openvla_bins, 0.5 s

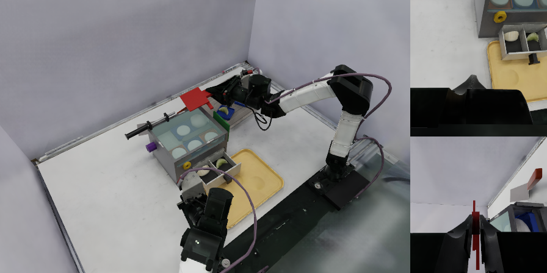R 21 -172 1020, -79 -41 45, 17 56 81, 12. L -41 203 805, -40 -28 87, 86 -43 26, 0. Camera 903, 0 -65 -76

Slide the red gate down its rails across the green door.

136 106 117 160 171 86 0 121 128 125 130 127 124 0
